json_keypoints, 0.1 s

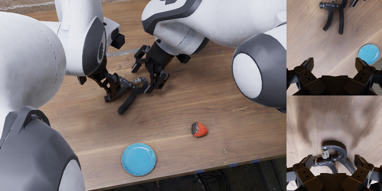R 616 -13 32, -15 56 -82, -96 -29 -2, 85. L 506 123 187, -1 0 -100, -69 -72 1, 85. Camera 19 95 893, 53 -10 -84, -19 -98 0
{"right": {"points": [634.0, -80.5, 129.4, 666.0, 1.6, 32.4, 565.4, -28.5, 30.7]}, "left": {"points": [507.6, 123.6, 306.9, 470.2, 85.4, 187.4, 542.4, 161.4, 186.5]}}

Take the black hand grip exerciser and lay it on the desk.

{"right": {"points": [637.0, -97.8, 158.8, 668.0, -16.3, 61.2, 567.9, -46.5, 60.2]}, "left": {"points": [507.7, 123.8, 306.9, 470.1, 85.6, 187.3, 542.4, 161.7, 186.4]}}
